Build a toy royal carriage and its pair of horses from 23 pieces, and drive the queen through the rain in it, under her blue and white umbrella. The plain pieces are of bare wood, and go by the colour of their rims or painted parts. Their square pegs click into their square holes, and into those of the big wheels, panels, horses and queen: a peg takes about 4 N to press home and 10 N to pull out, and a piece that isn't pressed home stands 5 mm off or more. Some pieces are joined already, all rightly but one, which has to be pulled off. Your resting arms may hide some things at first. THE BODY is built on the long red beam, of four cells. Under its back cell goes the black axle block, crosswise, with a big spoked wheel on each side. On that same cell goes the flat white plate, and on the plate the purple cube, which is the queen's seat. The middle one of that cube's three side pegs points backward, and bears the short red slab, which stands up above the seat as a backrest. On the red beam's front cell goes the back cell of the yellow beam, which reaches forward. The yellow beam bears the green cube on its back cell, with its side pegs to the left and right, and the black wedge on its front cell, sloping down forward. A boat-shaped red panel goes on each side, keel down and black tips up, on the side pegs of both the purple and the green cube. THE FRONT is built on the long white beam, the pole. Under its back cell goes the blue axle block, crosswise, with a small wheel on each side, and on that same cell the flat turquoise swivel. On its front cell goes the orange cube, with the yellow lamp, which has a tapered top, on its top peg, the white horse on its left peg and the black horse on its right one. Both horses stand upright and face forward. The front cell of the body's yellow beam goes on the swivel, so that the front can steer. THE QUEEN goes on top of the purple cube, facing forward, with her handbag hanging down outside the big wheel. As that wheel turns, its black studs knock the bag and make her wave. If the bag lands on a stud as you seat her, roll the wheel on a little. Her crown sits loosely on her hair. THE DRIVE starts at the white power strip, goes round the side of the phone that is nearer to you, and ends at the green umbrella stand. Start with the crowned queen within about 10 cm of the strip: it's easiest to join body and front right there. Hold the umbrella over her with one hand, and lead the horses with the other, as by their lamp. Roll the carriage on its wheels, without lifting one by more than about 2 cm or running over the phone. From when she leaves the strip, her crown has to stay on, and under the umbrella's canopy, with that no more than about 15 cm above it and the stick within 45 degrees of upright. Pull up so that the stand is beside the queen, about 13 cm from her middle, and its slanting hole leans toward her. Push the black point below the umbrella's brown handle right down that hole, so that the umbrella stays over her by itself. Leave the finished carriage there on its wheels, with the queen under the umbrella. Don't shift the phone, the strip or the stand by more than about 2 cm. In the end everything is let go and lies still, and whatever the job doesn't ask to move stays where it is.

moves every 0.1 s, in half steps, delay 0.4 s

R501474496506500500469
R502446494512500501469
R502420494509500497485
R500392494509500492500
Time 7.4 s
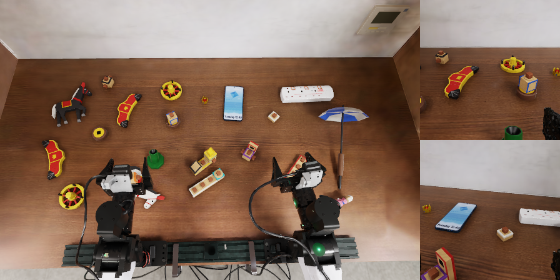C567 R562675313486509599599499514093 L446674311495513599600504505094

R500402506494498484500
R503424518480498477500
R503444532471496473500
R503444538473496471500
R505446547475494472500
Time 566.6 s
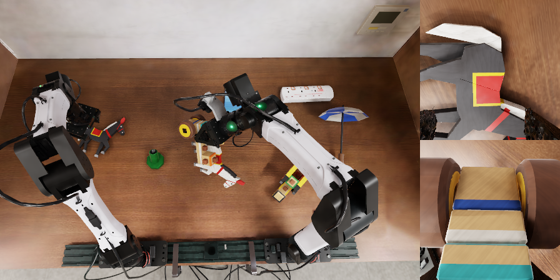C567 R496668325430571500554554564031 L399705348498600506531495595067

L499518502496500499500
L499512502
L499510502
L499508504
L498506506
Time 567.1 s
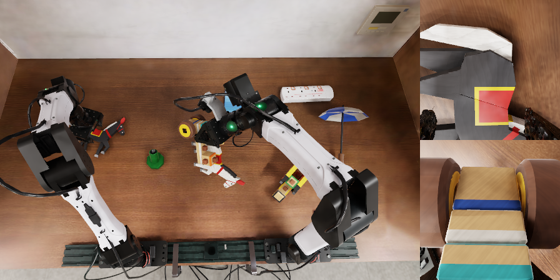C567 R496668325430571500554554564031 L400711348500600502531498595067

L499506502
L500506500
hold
hold
hold
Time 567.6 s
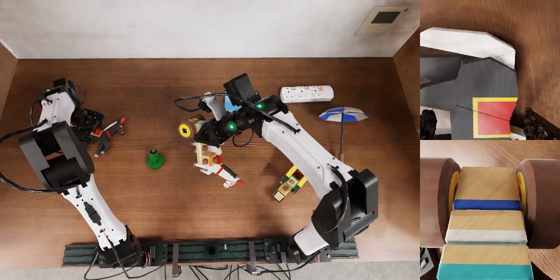C567 R496668325430571500554554564031 L399714348500600502531498595067

hold
hold
L500500500498502499460
L500498500498502499460
L499498502500502500460
L499496504500500500460
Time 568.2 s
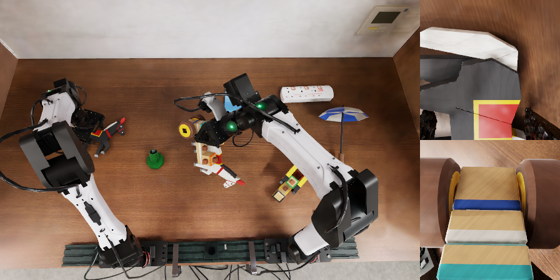C567 R496668325430571500554554564031 L399714348500600501531499595067

L499496502500500500460
L499496504500500500460
L499496504
L499496504
L499496504
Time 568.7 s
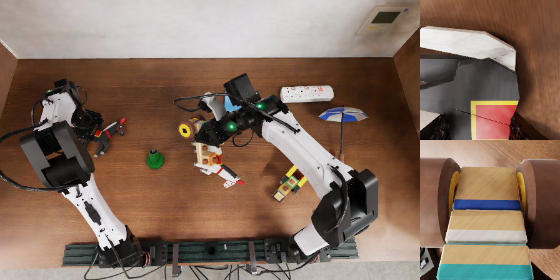C567 R496668325430571500554554564031 L400715348500600501531499595042

L499496504
L499496504
L499496504
L499496504
L499496504
L499496504
L499496504
L499496502
hold
L499496502
L501472498504500501490
L504448495508500502490
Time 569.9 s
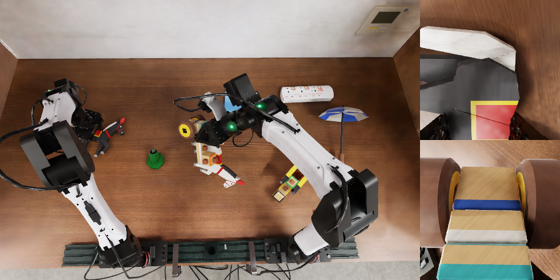C567 R496668325430571500554554564031 L399715348500600501531499595042

L525422472512506501490
L546396449516510503490
L566376446525518501490
L576374454531524501490
L586388457534532499490
L595402455534538498490
L599412454535542496490
L598418456537544496490
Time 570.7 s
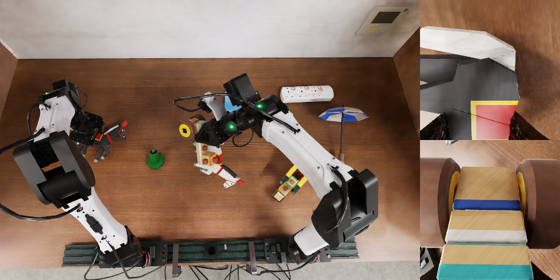C567 R496668325430571500554554564031 L407703339499600504535497594042

L594430459534544498490
L589440462532542497490
L569458470526534497490
L568462468526534497490
L571464465530536498490
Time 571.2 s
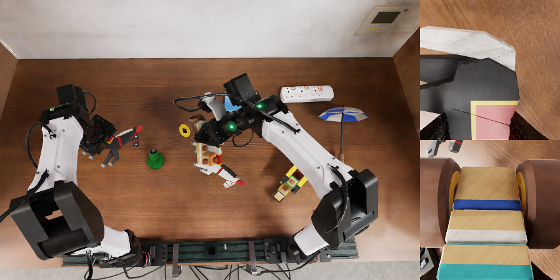C567 R496668325430571500554554564031 L425685330502597523555480581042

L560468468525532499490
L562466468527534500490
L569472464529538500490
L557480469523532499490
L560478468525532499490
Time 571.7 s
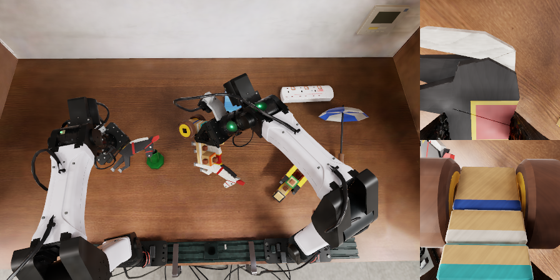C567 R496668325430571500554554564031 L438677324508593537571469564042

L565480465527536500490
L578482456531544501490
L578478456535546502490
L578484456533546501490
L576488454533544501490
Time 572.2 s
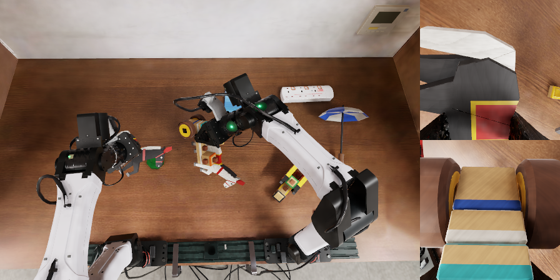C567 R496668325430571500554554564031 L450673318515587547581462544042

L576492456533544501490
L576494456533542501490
L575496459531540501490
L575500459531536501490
L550502473523524500490
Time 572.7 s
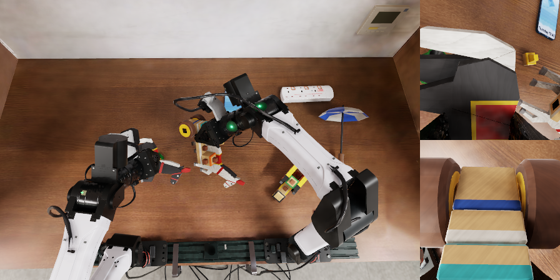C567 R496668325430571500554554564031 L465669310529576558590458510042

L549504477520516497490
L551502482518510495490
L554502479517510492490
L531504486512502493490
L523504494510496495490
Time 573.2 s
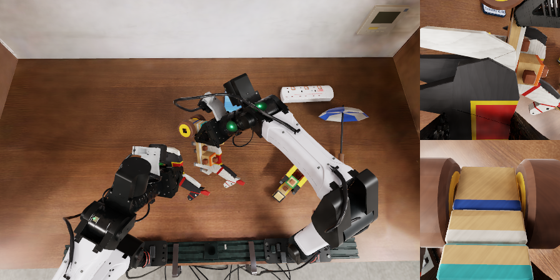C567 R496668325430571500554554564031 L482668302546564561588459477042

L521504498508494494490
L521506500506494493490
L514510502504494495490
L506512502503494497490
L503512505503494497490
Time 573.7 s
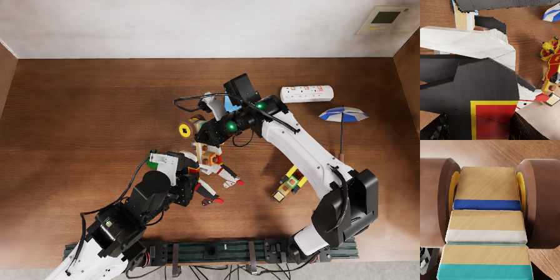C567 R496668325430571500554554564031 L493667298554557562584459465042

L502512507
L503514509
L503514509
L501514504
L498510501
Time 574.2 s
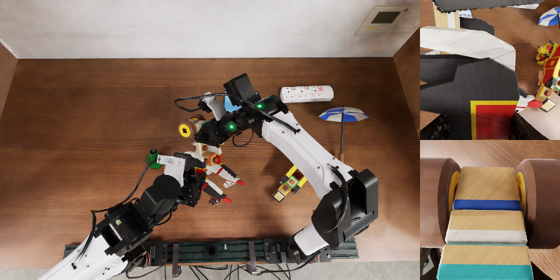C567 R496668325430571500554554564031 L497668299553555564584458466042

L496506501
L496504501
L494504498
L494504498
L494504498
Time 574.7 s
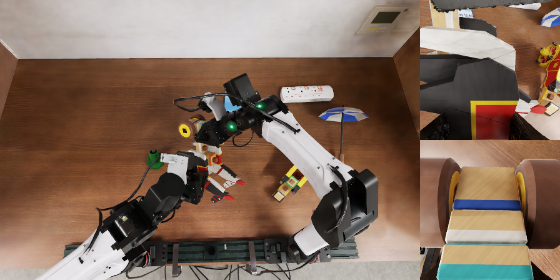C567 R496668325430571500554554564031 L499670300553556564585458467042

L494504498
L494504498
L494504498
L494498498
L496494501
L498496501
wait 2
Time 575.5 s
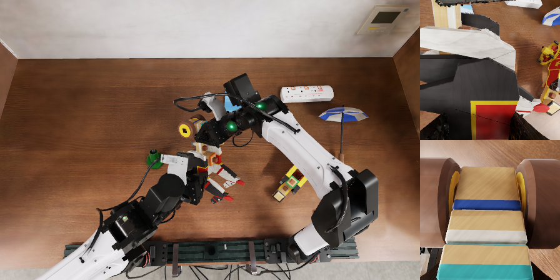C567 R496668325430571500554554564031 L498671300553556564585458467042

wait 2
R492502493499500498490 L494506500498498501490
R485504487 L492510500497496503490
R484504489499500496490 L492512498495496503490
R483504487 L490514497494496505490
R484506489500502494490 L488514499494496505490
R486506490500502494490 L488514499494496505490
R490504493 L492512498496498505490
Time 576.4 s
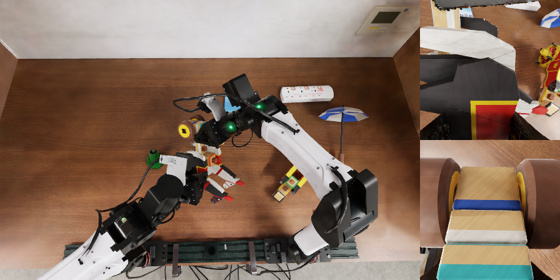C567 R495668324430571499555554564031 L498671300553555565584458467042

R489504495 L490512499496496505490
R487504494499502496490 L488512499494496505490
R488504492 L488512499494496505490
R491504495 L492510500
R496504499 L494506500
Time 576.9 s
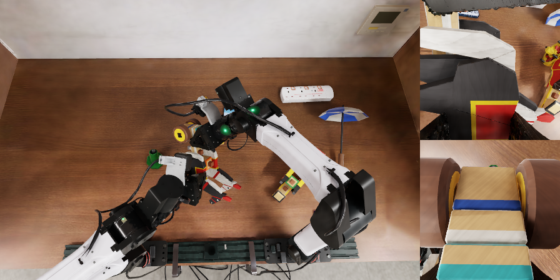C567 R493668322432573498556554563031 L497672300551557565586458469042

R498502501 L494506500
R496502501 L496506501
R496502501 L496506499
R496502499 L496506499
R496502501 L496506499
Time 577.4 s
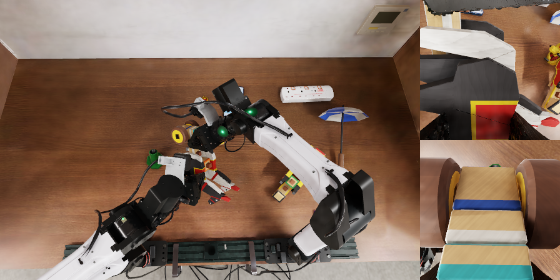C567 R491669321432574498556554563031 L496673300549558564586459471042

R496502501 L496506499
R496502499 L496506499
L496504499
R496502501
R496502499
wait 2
L502498499
R496502499 L507498498499502498490
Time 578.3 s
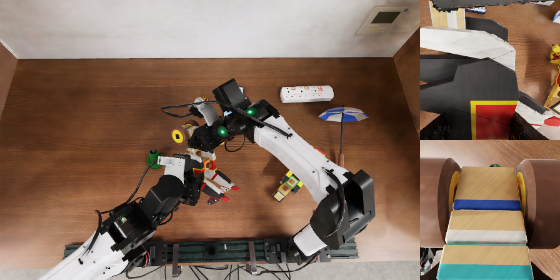C567 R491669320432574498557553563031 L495674300548560564587459472042

L506498500
L504498499
L506498500
L507498498
L507498498
L507496498
L506498500
L506496500
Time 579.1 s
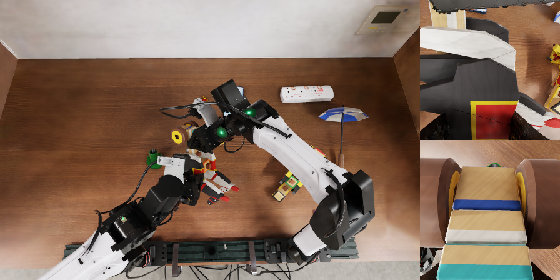C567 R491669320433574498557553563031 L495674300548560564587459473042

L506496500
L507496498
L507496498
L507496498
L507496498
L507498498
L507498498501504498490
L507498498
L507498498
L507498498
L507498498
L507498498
L505498497
L505498497
L504498499
hold
hold
L503500497500504500490
L504500495
L503500497
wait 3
R499498498
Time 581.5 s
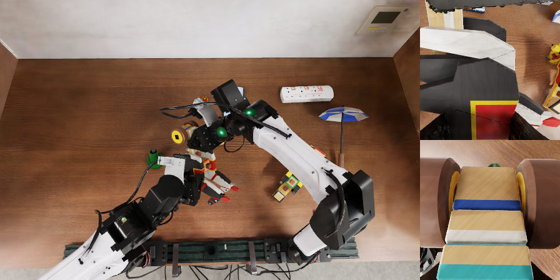C567 R491669320433574499557553563031 L496674299549559564587459472042

R495496494497498503490
R493494494496496505490
R494494492496496507490
R495494490496496507490
R495494490494496507490
R497494491494496505490
R497496491494498505490
R498494491496498505490
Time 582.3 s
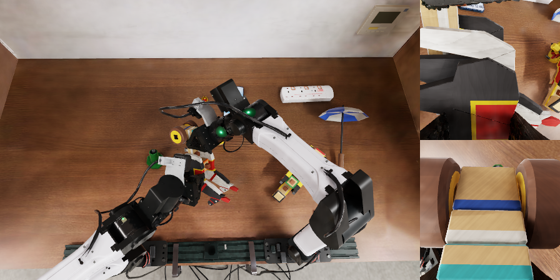C567 R490668320432573498556554563031 L496674299549559564587459471042

R498494491496498505490
R498494491496498505490
R498494491496498505490
R498494491496498505490
R498494491496498505490
R498494491496498505490
R498494491
R498494491
R498496491
R498496491
R498496491 L500502500
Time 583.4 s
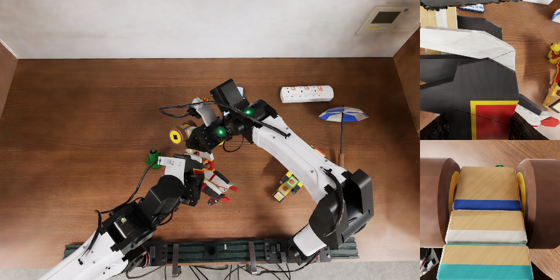C567 R490668320431573497555555563031 L496674299549559564587459471042

R498496491 L498502501499498502490
R498496491 L495502503
R498496491 L495502503501496502490
R500496492 L495502503
R500498492 L495502503
R500498492 L495504503
R500498492 L496504501
R500498492 L496504501
R500498492 L496504501
R500500492 L498504501
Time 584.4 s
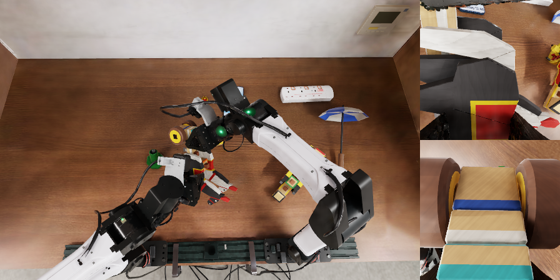C567 R490668320430572496554556563031 L496674299549559565587459471042

R500500492 L498504501
R500500492 L496506501
R500500492 L496504501
R500500492 L496506501
R500498492 L498504501
R500498494 L498504501
R499496496 L498502501
R499496496 L498502501
R501496496 L498502501
R501496496 L498502501
R501496496 L498502501
R499496496
R499496496
R501496496
R501496496
R502500501501502498490 L498502501
R505504506504502495490 L496502501
R507508511504504493490 L496502501499498502490
R507508511504504493490 L496504501
R507508511504504493490 L496504501
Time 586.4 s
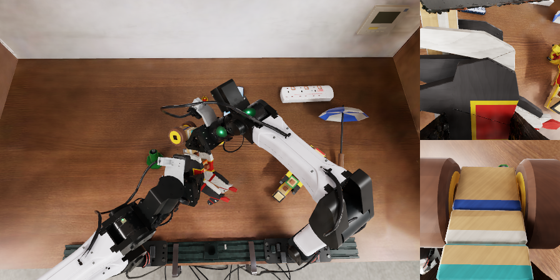C567 R490668319430571495554557563031 L495674299548559565587460472042

R507508511504504493490 L496502501
R507508511504504493490 L496502501
R507508511504504493490 L496502501
R507506511506504493490 L496502501
R507506511506504493490 L496502501
R506504508504502495490
R505504506
R505502506
R502502507
R502502507
R502502507
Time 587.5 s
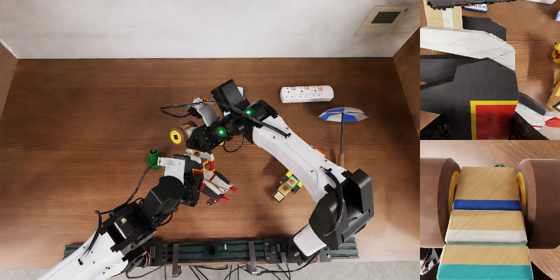C567 R490669320431573496555556562031 L495675299548560564588461472042

R502502507
R502502507
R502502507
R503500505
R501500504
R499498504
R499498504
R499498504
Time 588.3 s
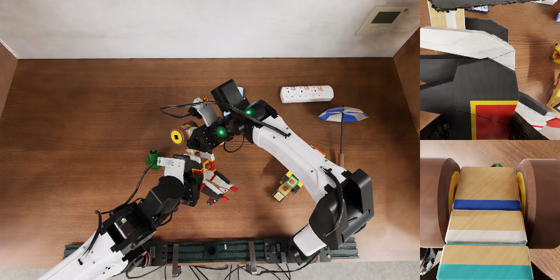C567 R490669320432573497556555562031 L495675299547560565588461472042

R499498504
R499498504
R499498504
R499498504
R499498504
L502500499
L505500497499502498490
L505500497
L505500497
L505500497
L505500497
L505500497
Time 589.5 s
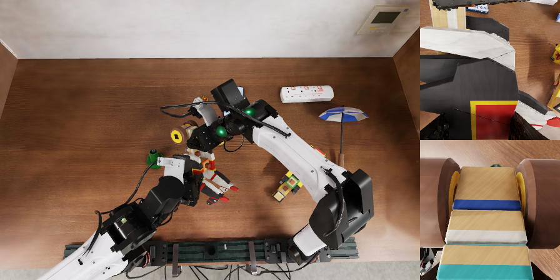C567 R490669321432574498557554562031 L495675299547560565588461473042

L505500497
L505500497
L502500499
L504498501
L503496503502500499490
L503496503
L501496502
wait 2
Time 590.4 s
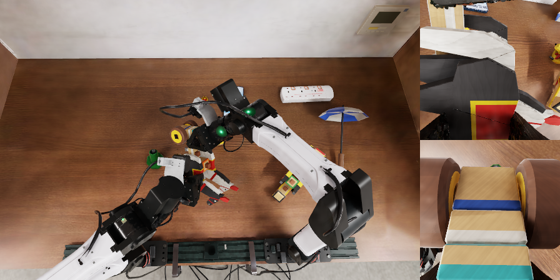C567 R490669321432574498556554563031 L495675299548560565587460473042

hold
L499498502
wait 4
R497498497499498502490
R495496494497498503490
R494494492496496505490
R493492489496496507490
R493490489496496507490
R493490488496496507490
R495492490496496505490
R494492492496496505490
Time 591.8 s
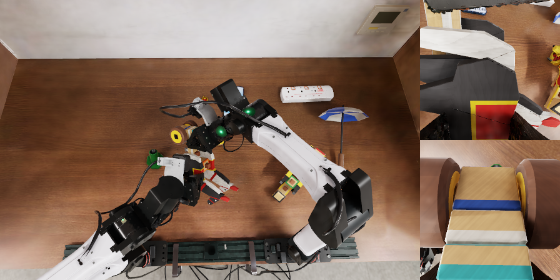C567 R490669320432573497556554563031 L495674300548559565587460472042

R496494493
R495494494
R497496495
R497496495
R497496495
